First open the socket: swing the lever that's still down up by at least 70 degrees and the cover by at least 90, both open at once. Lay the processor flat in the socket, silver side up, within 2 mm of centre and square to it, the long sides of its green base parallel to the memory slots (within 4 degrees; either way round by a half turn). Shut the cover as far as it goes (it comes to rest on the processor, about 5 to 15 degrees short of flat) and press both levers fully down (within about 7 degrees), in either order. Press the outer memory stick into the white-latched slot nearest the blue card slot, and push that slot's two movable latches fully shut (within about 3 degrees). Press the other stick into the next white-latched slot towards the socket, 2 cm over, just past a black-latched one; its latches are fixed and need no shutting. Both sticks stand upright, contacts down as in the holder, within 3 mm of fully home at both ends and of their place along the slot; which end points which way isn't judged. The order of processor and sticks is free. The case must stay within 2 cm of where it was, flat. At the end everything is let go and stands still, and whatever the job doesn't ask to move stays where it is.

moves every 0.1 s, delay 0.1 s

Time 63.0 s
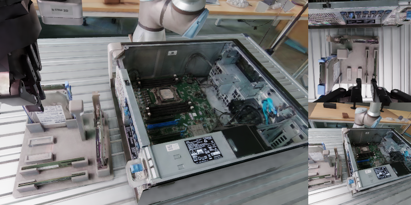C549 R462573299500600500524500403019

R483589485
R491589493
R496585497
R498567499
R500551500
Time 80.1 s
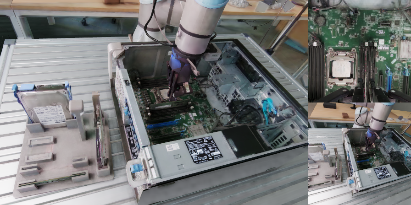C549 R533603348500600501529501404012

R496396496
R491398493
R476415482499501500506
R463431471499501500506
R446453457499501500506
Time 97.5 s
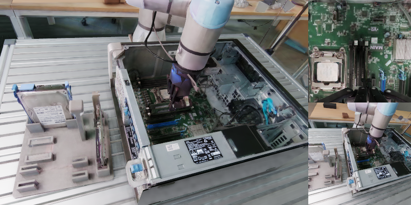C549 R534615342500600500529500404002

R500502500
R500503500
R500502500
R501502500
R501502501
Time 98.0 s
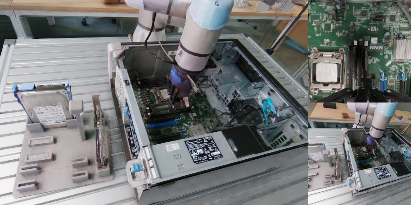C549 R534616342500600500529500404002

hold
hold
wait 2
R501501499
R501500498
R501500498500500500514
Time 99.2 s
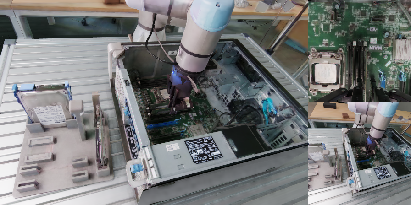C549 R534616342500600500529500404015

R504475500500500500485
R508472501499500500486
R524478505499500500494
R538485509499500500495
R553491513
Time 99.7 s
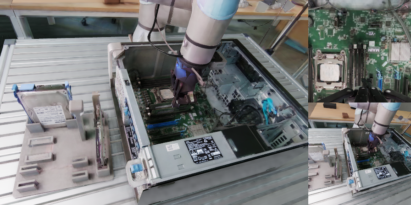C549 R538609343500600500529500404001

R563496516
R559501515
R552506514
R536518509
R523528505
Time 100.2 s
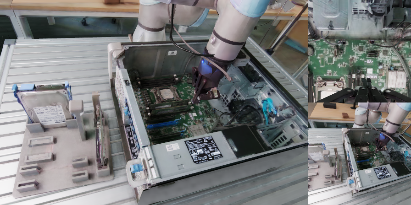C549 R554609347500600500529500404001

R512530503
R505530502
R499521500
R495514499
R492507498
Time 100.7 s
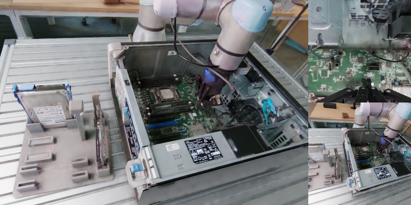C549 R557617348500600500529500404001

R490504497
R492502498
R494501498
R497500499
hold
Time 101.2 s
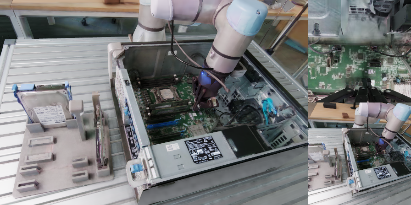C549 R555618347500600500529500404001

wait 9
R501497500
R505494501
R504482501
R504470500
R494467497500500501500
R484469495499500502500
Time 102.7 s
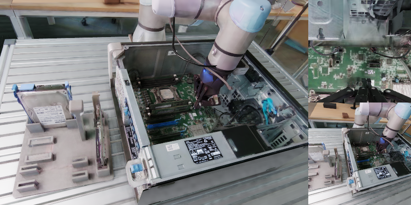C549 R556614348500600500529500404001

R461477488498501505500
R441484483498501508500
R420490477497501510500
R405493473496500512500
R402494471496500513500
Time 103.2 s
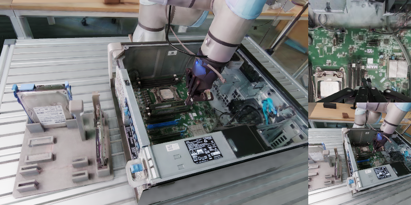C549 R541609343493600498528500404001

R403496473496500513500
R417501478497500511500
R431504482498500509500
R453516488499500506500
R470527493499500504500
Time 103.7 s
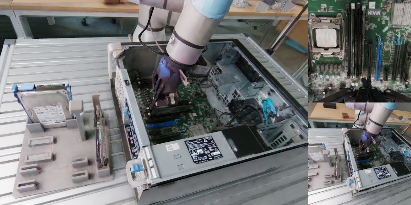C549 R516609336482598494528500404001

R484530496
R492530498
R499522500
R504514502
R507508503
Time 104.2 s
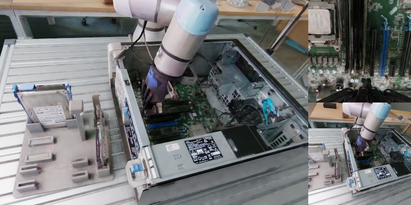C549 R512617335480598494528500404001

R510504503
R508502502
R505500501
R503500501
hold
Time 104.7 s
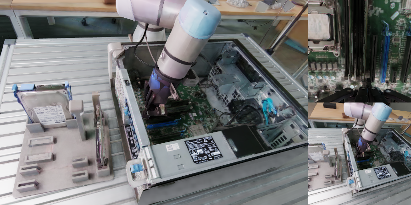C549 R514618335480598494528500404001

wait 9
R498498499
R494497498
R494485498
R494473498
R501458503501500498540
R508448509501500496540
R523443523502500491540
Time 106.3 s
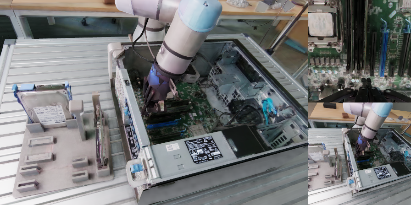C549 R513611336481598494528500404001

R536441535503500487539
R542445540504500485525
R545449542504500484511
R537459535504500487500
R530468528503500490500
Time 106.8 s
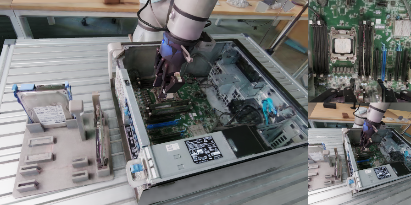C549 R524595346494600498529500404041

R519479519502501494500
R511487511501501496500
R506493506
R503496502
R501497501
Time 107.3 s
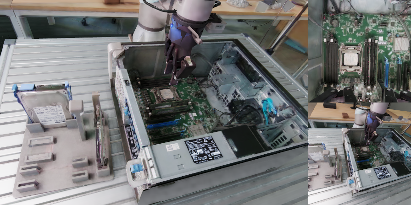C549 R529591351500600500528500404041

R500498500
R500498500
hold
hold
hold
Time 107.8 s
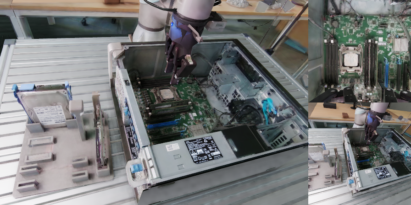C549 R529590351500600500528500404041

hold
hold
hold
hold
hold
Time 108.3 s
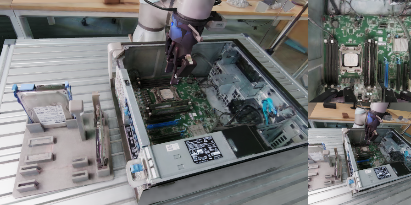C549 R529590351500600500528500404041

hold
hold
hold
hold
hold
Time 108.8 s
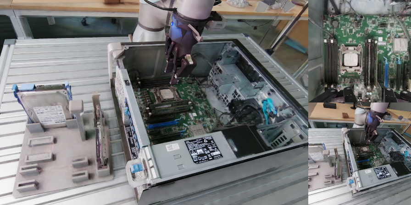C549 R529590351500600500528500404041

done
